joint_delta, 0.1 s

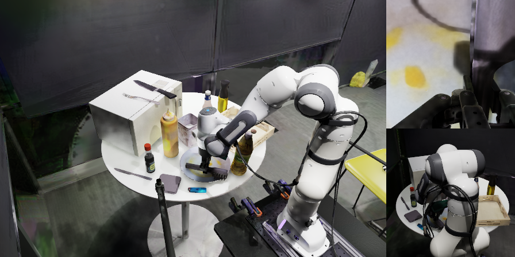R joints 28 1 1 -147 -2 147 -12, 391 213 39, -1 -1 -100, -68 73 0, 19. Camera -372 732 1031, 67 -39 -63, -50 -86 0

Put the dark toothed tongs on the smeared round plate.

R501515501516502510502481
